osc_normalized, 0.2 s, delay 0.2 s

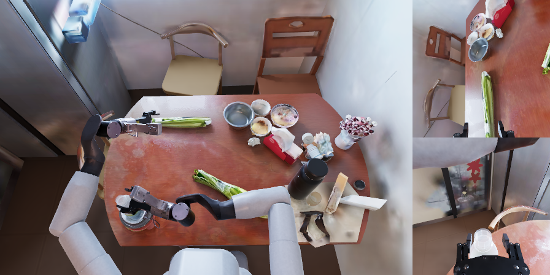R 341 293 291, 35 90 -25, 93 -36 -1, 59. L 667 187 309, 51 -53 -67, -78 5 -63, 58. Camera 53 -20 1241, 49 -1 -87, -5 -100 -2

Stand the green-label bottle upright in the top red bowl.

[-0.039, -0.097, 0.116, 0.000, 0.000, 0.000, -0.71, 0.000, 0.000, 0.000, 0.000, 0.000, 0.000, -0.64]
